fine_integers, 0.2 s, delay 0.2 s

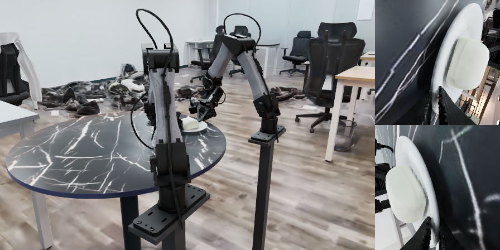R 308 -274 20, 1 83 -55, 0 -55 -83, 10. L 304 -127 19, 0 -82 -57, 3 -57 82, 9. Camera -366 758 413, 55 -77 -32, -81 -58 -1
30840,-27375,2026,-21554,93,-53,1042,30364,-12694,1878,21766,380,-139,938

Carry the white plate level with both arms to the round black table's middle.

31321,-26441,3900,-21497,116,20,0,30756,-11775,3843,21685,253,-148,0
